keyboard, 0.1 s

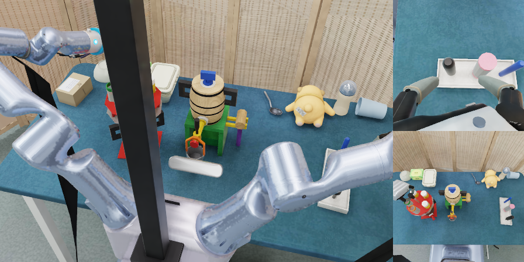R 497 841 708, -58 79 18, 31 1 95, 50, tips 3 65 133, 5 135 140, -7 87 84, -25 86 81, -44 91 80. L -204 709 938, 17 98 -7, 52 -3 86, 21, tips 0 71 135, 1 117 142, 11 83 87, 29 84 82, 48 90 80. Camera 1050, 0 72 69, 100 0 0

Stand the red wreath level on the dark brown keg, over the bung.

R> z6 L> d1 f5 x21
